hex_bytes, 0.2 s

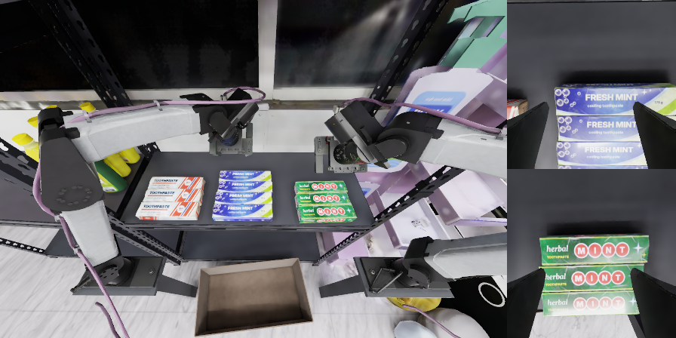R 232 413 342, 1 77 64, 100 -1 0, 86. L -79 424 426, 0 78 62, 100 2 -2, 86. Camera 568, -1 77 63, 100 2 0

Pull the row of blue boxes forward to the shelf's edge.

800800800800800800000800800807800800800000
